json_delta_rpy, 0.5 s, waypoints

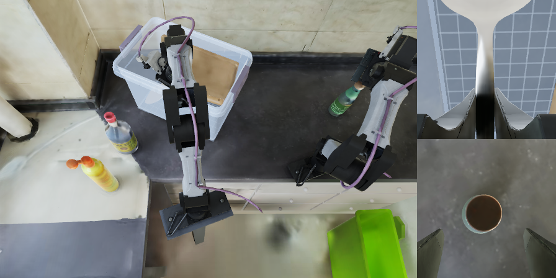R 166 -427 207, 51 -57 -64, -74 -67 0, 66. L 394 160 112, 25 21 -94, 69 -72 3, 13. Camera -168 275 895, 40 -17 -90, -35 -94 2

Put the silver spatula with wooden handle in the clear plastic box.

{"right": {"position": {"x": 0.3, "y": 0.2, "z": 0.2}, "rotation": {"roll": 0.0, "pitch": -0.1, "yaw": 0.1}, "grip": 0.75}, "left": {"position": {"x": -4.1, "y": 3.2, "z": -22.1}, "rotation": {"roll": 4.1, "pitch": -0.9, "yaw": -0.1}, "grip": 0.00}}
